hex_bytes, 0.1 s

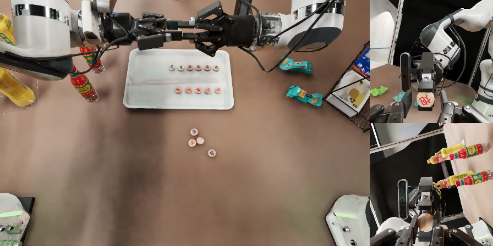R 6 391 426, -100 -1 -1, 0 96 -26, 24. L -9 389 426, 100 1 1, 1 -26 -97, 47. Camera 700, 2 91 41, 100 -2 0

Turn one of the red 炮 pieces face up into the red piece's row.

800800800800800800FFD8037FE7F87FB8067F8EB9
